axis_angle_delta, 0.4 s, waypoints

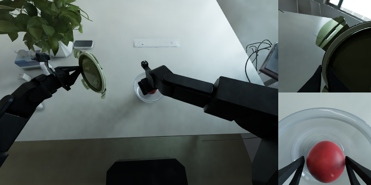R 674 -12 41, 22 9 -97, 42 -91 1, 76. L 698 294 176, 72 -66 -24, -59 -75 30, 10. Base. Camera 389 65 576, 43 -3 -90, -5 -100 2

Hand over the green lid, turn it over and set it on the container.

right position: -0.4 0.1 2.2; rotation: -0.38 0.87 -0.32 1.4; gripper: 8.4
left position: -0.1 -0.5 1.5; rotation: -0.74 -0.66 0.11 9.6; gripper: 0.0
base: 0.0 0.0 0.0
